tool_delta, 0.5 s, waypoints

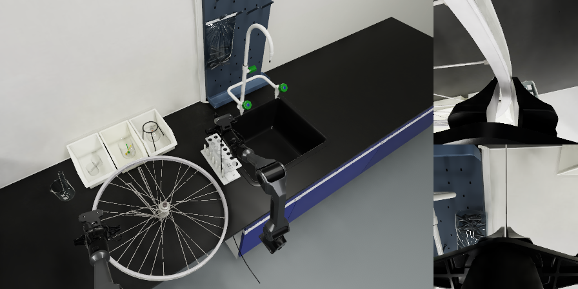R -7 997 946, -44 2 90, -90 0 -44, 3. L -477 1102 418, -40 79 46, -88 -19 -44, 14. Camera 1235, 0 79 62, 100 0 0

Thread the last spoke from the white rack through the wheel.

R396509487500498500497 L499500499500500499495
